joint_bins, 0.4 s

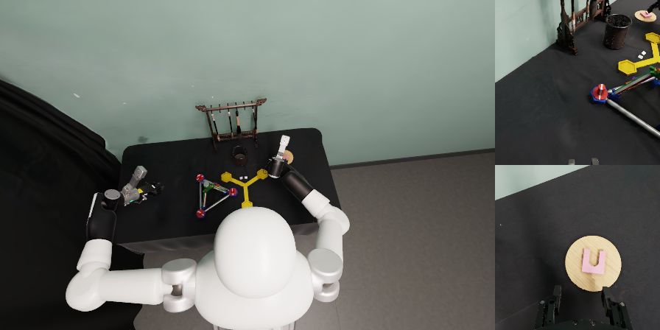R joints 53 25 -59 -72 101 22 -71, 610 -195 70, 58 -23 -78, -38 -92 -1, 53. L joints -27 83 41 -76 -51 11 -53, 450 447 152, 50 -50 -71, -71 -70 0, 22. Camera 0 -2 1267, 44 0 -90, -5 -100 -2

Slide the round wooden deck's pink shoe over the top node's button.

136 126 121 143 136 123 129 195 128 128 128 128 128 128 128 80
